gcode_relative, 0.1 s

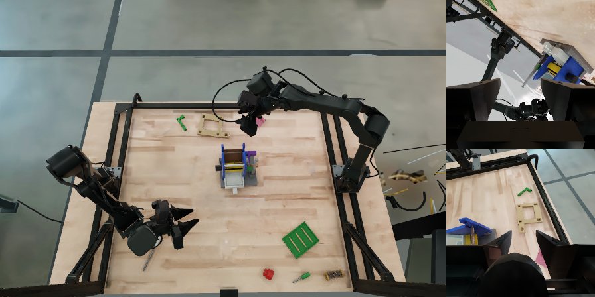R 227 -44 161, 11 63 -77, 97 -23 -5, 41. L -136 122 120, 35 -92 -20, 71 40 -58, 51. Camera -302 28 1027, 42 -1 -91, 0 -100 1

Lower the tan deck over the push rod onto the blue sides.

T1 G91 G1 X5.6 Y3.7 Z-3.9 A-2.0 B-0.1 C-0.7 S42.3
T2 G91 G1 X0.0 Y0.0 Z0.0 A0.0 B0.0 C0.0 S51.9
